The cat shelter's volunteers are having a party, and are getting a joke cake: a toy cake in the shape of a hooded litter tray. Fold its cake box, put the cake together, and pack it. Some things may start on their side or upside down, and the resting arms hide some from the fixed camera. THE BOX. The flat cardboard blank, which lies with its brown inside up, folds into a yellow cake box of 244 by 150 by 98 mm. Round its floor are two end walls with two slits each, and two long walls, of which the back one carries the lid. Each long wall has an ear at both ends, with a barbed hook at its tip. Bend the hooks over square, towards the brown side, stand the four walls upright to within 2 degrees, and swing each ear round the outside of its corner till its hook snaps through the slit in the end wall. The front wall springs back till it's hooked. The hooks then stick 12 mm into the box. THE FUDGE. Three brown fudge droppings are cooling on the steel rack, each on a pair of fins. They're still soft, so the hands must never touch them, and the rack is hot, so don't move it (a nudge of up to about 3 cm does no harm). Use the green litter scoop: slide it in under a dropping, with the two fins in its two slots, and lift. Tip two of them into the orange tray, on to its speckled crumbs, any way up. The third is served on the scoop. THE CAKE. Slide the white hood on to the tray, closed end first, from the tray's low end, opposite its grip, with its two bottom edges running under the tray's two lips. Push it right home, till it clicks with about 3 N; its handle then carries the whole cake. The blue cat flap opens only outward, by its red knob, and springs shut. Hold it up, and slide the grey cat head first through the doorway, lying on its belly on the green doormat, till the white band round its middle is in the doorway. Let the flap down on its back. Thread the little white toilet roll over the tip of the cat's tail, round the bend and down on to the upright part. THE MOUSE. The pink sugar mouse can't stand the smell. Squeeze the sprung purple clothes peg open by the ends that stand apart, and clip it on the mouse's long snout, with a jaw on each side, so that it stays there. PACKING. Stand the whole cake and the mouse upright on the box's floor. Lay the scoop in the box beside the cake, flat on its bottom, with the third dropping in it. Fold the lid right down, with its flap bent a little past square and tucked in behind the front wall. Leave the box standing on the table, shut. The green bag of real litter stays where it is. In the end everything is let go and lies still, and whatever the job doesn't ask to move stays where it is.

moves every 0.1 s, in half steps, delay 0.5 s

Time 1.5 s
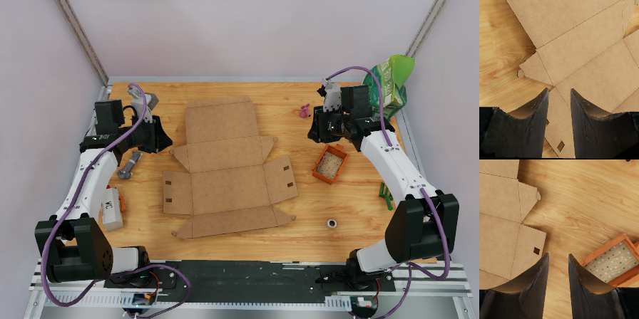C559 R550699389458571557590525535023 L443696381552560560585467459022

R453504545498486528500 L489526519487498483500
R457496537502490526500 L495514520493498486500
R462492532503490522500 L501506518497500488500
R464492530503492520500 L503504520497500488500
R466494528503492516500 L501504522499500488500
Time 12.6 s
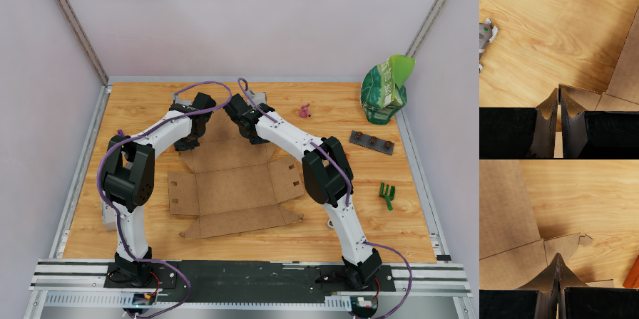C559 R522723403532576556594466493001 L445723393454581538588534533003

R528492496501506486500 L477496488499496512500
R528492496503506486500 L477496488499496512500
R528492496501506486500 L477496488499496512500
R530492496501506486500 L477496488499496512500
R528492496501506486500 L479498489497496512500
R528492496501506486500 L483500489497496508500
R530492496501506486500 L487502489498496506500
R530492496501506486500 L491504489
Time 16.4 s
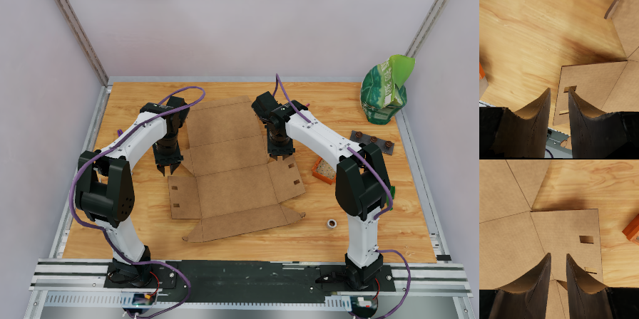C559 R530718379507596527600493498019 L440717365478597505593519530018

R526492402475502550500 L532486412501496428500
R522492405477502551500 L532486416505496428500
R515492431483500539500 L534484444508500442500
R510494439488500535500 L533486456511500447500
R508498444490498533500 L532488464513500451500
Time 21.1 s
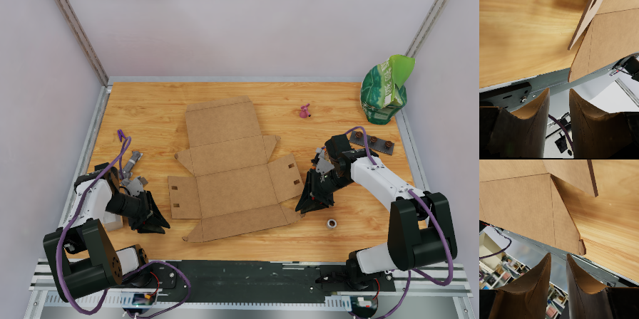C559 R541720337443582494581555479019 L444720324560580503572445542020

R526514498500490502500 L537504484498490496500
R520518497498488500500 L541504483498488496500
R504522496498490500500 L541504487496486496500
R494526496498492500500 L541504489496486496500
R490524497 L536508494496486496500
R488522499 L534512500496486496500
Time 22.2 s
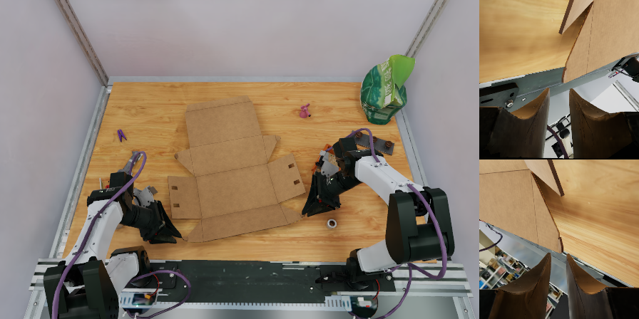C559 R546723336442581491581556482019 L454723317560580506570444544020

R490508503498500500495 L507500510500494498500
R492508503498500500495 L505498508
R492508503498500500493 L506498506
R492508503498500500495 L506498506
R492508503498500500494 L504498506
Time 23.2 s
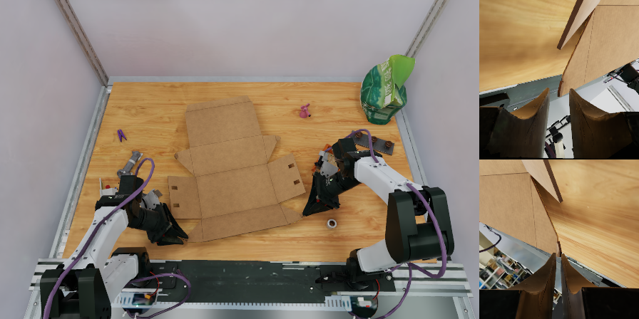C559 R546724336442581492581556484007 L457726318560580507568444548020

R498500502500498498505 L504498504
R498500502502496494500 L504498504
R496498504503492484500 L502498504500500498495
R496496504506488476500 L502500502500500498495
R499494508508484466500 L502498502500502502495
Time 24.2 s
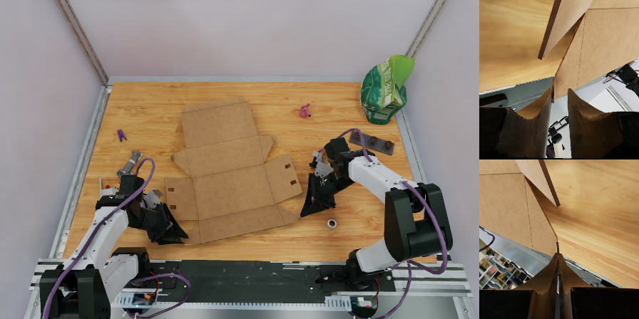C559 R543725336449585489586550490002 L457726318560580508568444548016

R504488506507488460500 L499486522496514536495
R502488506507488460500 L499488520496514538495
R502488504507488460500 L497492518498514538495
R502488504509488458500 L497494518498516538505
R502488504509488458500 L497496516498516538500
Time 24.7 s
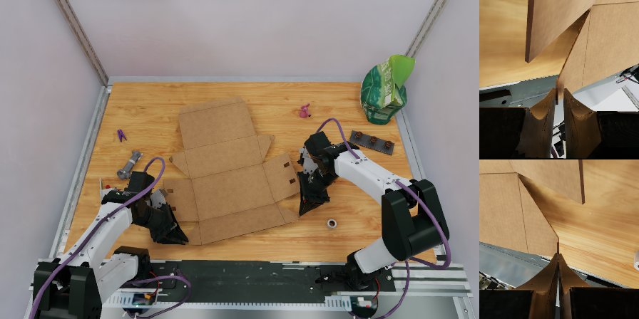C559 R543725337471595489595530506002 L458726317550586499578455543007

R504488506511488461500 L497496516497518540500
R503488508511488461500 L495498516497518540500
R503488510513488461500 L495500516497518540500
R503488512515488461500 L495502516497518540500
R503488512515488461500 L493502516499520542500
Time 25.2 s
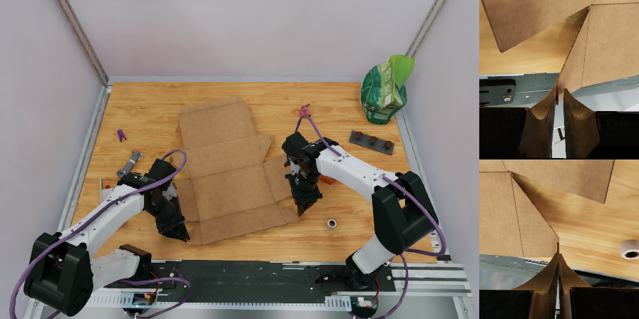C559 R542725336492599490598510518002 L459724318533594490589473535007

R503486514516488463500 L493504516501520542500
R503486516516488463500 L493504518501520542500
R505486516514490469500 L493504518501522542500
R505484516514492475500 L493504518499522542500
R505484516511496483500 L491506517501522540500
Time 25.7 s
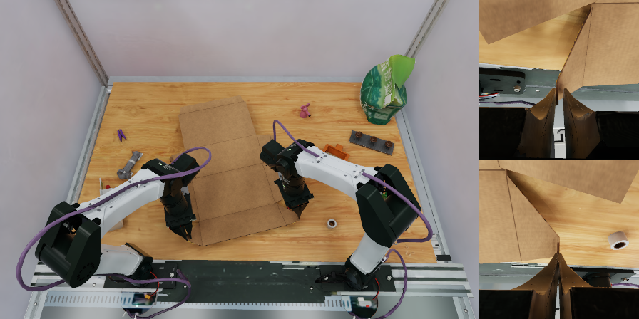C559 R541725336515599494595488530002 L461723318510598482597494525007

R505482518511498489500 L489506517502522538500
R507484518510500493500 L487506517504520532500
R507484518510500493500 L487506519504518528500
R507484518510500493514 L487506521507514520500
R507484518510500493512 L485506521507512516500
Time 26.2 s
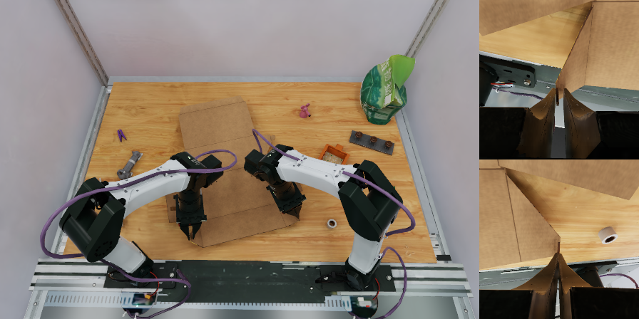C559 R540726335531595499588472537002 L462723318487597477598516513007

R507484518510500493510 L484506523509510513500
R507484518510500493500 L487502521507508510500
R507486516509498493500 L489502519507508509500
R511490509507498492500 L489500519507508509500
R512494503502498494500 L489500517507508509500
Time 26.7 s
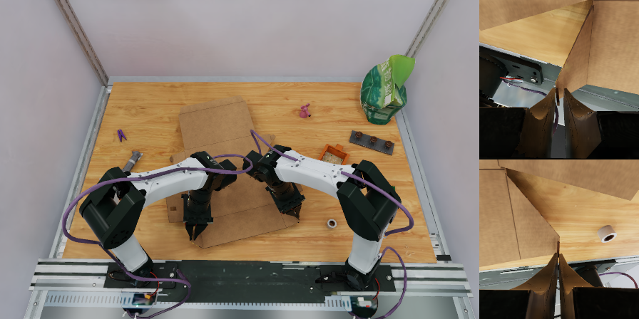C559 R540726335532595499588470537014 L463723318473593476596529505007

R510498499 L489500517505508508500
R508498499 L489500517505508508514
R508498499 L489500517505508508508
R508498499 L489500517505508508506
R508498499 L487498515505508510500
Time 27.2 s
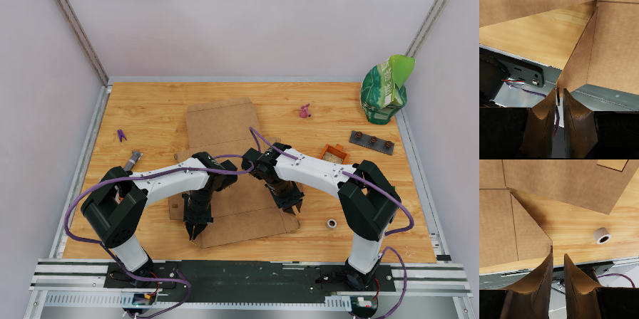C559 R540724337533594503588468536014 L463724318472593477595529505006

R508498499 L487496513503506508500
R508498497 L489494509504504506500
R506498496 L492494503502504504500
R504498496 L492494503
R504500498 L494494504
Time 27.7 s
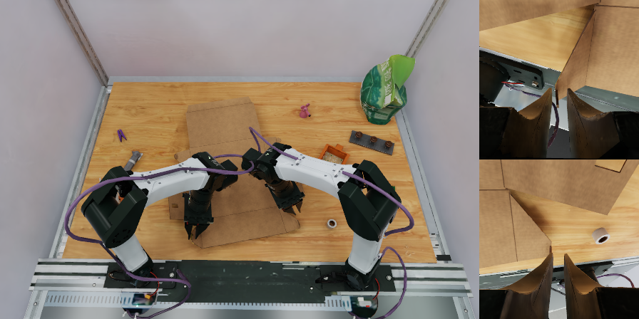C559 R540724338533594504588468536014 L463724320471593479595530504015

R504500498 L494494502
L494494502
L494494502
L494494502
L494494502
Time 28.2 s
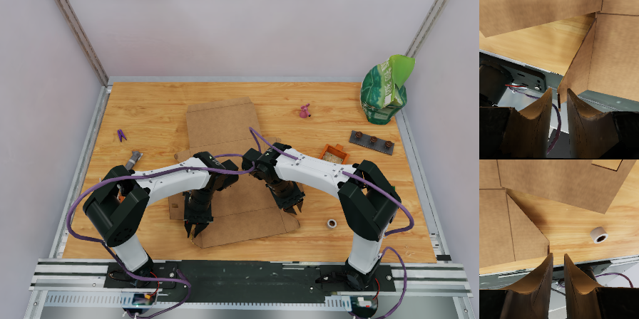C559 R541724337534594504587467536014 L462725320470593480595531503015

L494494502
L496494502
L496494500
L496496498
L494496496
L494496496
L494496496
L494496496
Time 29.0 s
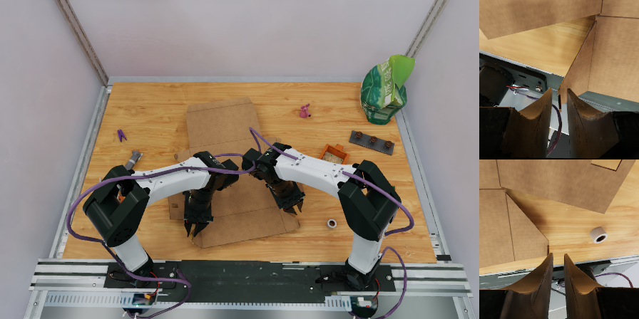C559 R541724337534594504587467536014 L462724321470593481595531503015

L494496496
L494496496
L494496496
L496496496
hold
hold
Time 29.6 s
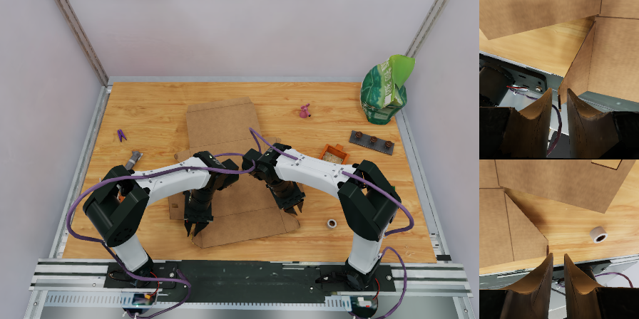C559 R541724337535594503587466536014 L462724321470593481595531503015

hold
R498492500500500504500
R496486500497500508500
R494476498497500516500
R490468497495500522500
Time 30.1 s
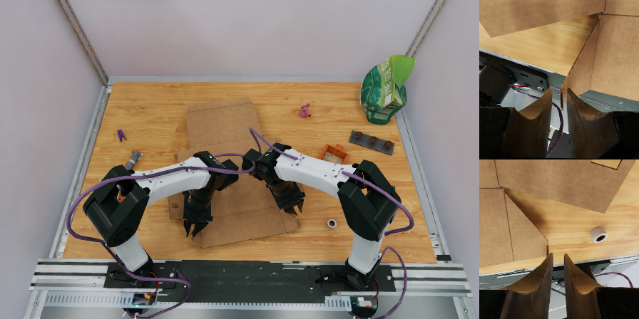C559 R541724337535594503587466536014 L462724321469593481595532502015

R486462497492502532500
R484458497490504537500
R480460497489502539500
R478464497489500539500
R477472509490500535500
R478480523490502533500
R479484553491506540505 L500500500502500500500
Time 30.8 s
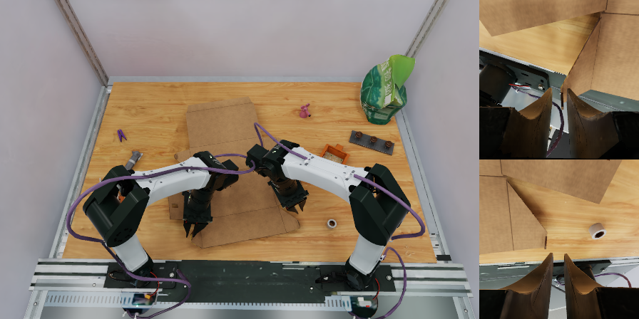C559 R541720337528596503589473537014 L461724320468593480594533502015

R473480578493508548505 L502500500504500502500
R470484598496506556506 L502498500510500503500
R463492610498504560500 L502496498514500505500
R462502586499498552500 L502496500514498503500
R458502591504498554500 L502494500518498503500
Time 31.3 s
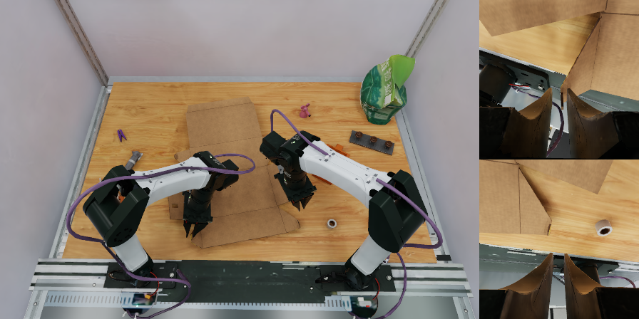C559 R541715338511599498593490535014 L461724320468593480594533502015

R458502597508498557500 L500494500520498503500
R460498592511498551500 L500494500518498503500
R463500606516498555500 L498496498518496505504
R461500608518498557500 L496496498520496505500
R462498598519498551500 L496498498518496505500
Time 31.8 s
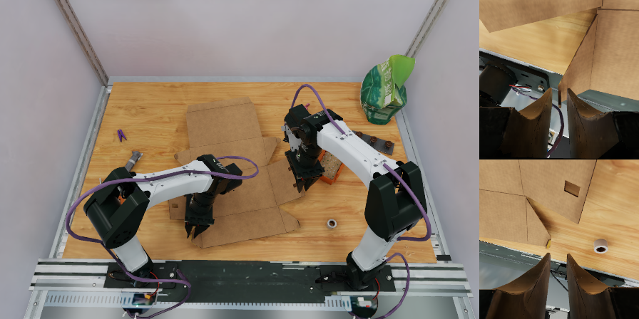C559 R543713351489599493595513527020 L462724320466593485594534501015

R465500610523498554500 L496496498518496505500
R465500614526496556500 L492498497518496505500
R465496604527496552500 L492500499516496505500
R469498612531496552500 L492500499514496505500
R468498616535496554500 L490500499512496505500
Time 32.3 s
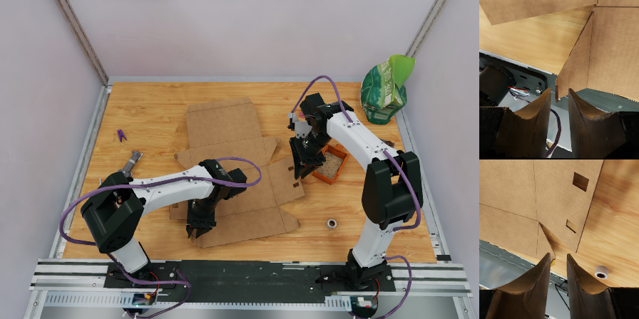C559 R542715363467594495591533525020 L464722319464593495593536502018

R469494606533494548500 L488502499510496505500
R473498610537496548500 L488502499506496504500
R473496604537494546500 L488502499504496502500
R473494604539494545500 L488502499504496502500
R476494587534494538500 L488504499504496502500
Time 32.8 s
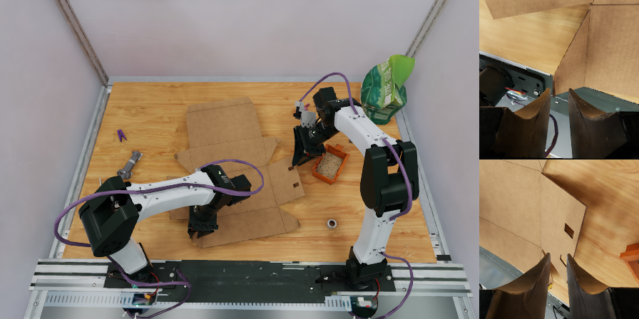C559 R541718376448585502583550525020 L465722319463593502593537504018

R477494577530494534500 L488504499504496502500
R476490569528494530500 L488504497
R476492565526494528500 L488504497
R478494559524494526500 L490504497
R480492555522496526500 L488504497
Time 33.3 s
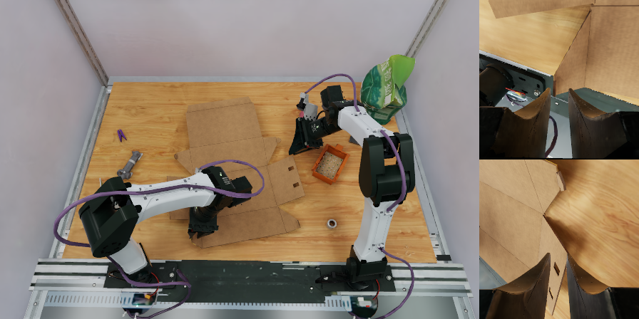C559 R540723390433573513573561531020 L465721319462593504593537505018

R483488551521496523500 L488504497
R481490545517496523500 L488504497
R479494541515496521500 L488504497
R478494537513496519500 L488504497
R480488533513496519500 L490504497
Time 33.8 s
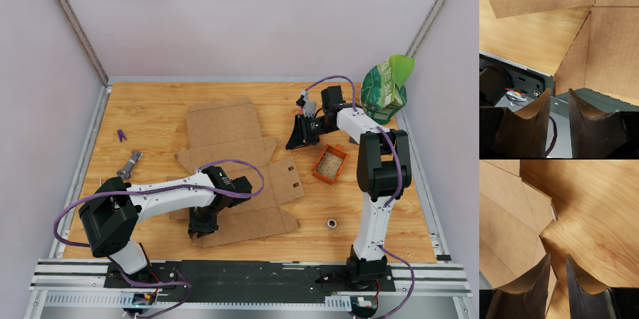C559 R538725395429568517569563536020 L465721319462593504593537506018

R482484529511496519500 L494502500
R482482527511496517500
R482482525509496517500
R482484525509496517500
R482484525509496517500
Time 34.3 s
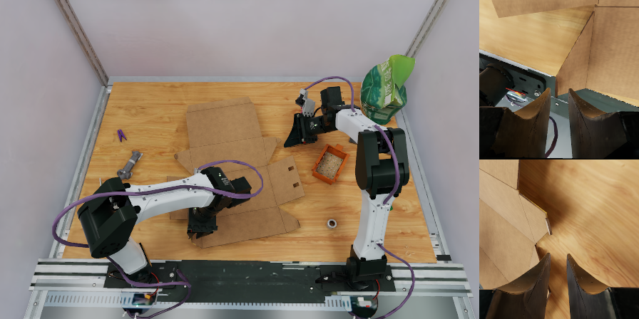C559 R537727399427565520567563540020 L464722319462592505592538507018

R482484525509496517500
R482482525509496517500
R482484525509496517500
R484484523509498515500
R487482521509498515500
R487480519509498513500
R487482517507496512500
R487482515507496512500
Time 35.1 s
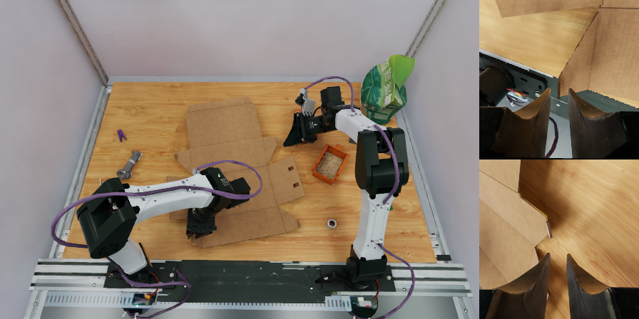C559 R536727399426564520566564540020 L463722319461592505592538507018

R487482515507496512500
R487482515507496512500
R489482515507496512500
R489482515507496512500
R489484515507496510500
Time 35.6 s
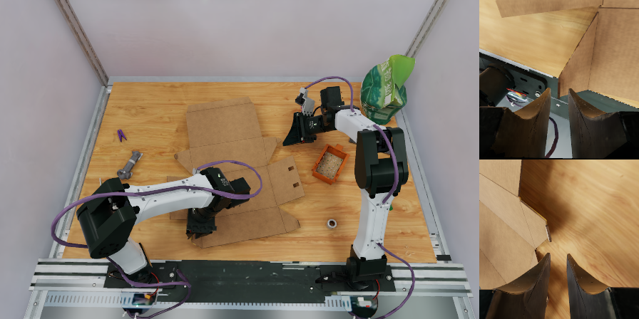C559 R536727400425563521565564540020 L463722319461592505592538507018

R491488515505498508500
R493488516505498508500
R493488516505498508500
R493488514505498508500
R493488514505498508500
R493490514505498508500
R493490514505498508500
